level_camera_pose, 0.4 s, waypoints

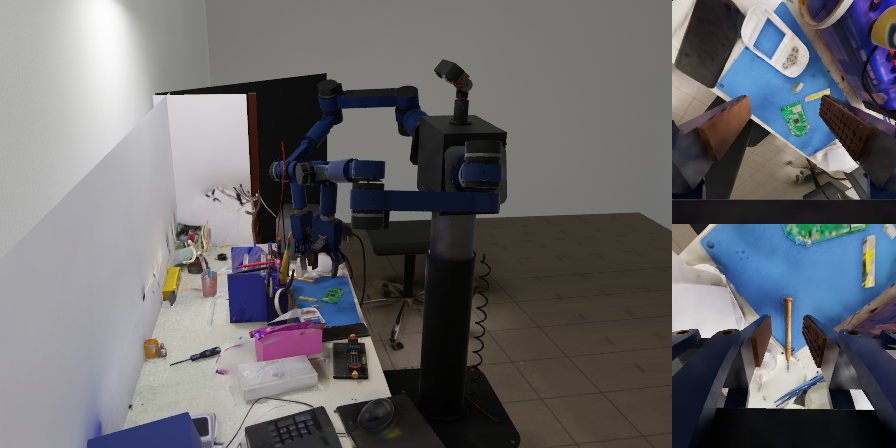R -100 852 1929, 11 98 -16, -51 -8 -86, 33. L -35 776 1701, -6 99 9, -79 -10 60, 67. Camera 918, 0 34 94, 100 0 0
R475713732511598484449492414033 L491694675494599509421490560067

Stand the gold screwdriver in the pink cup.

R475724730511598484449492414027 L491694675494599509421490560068
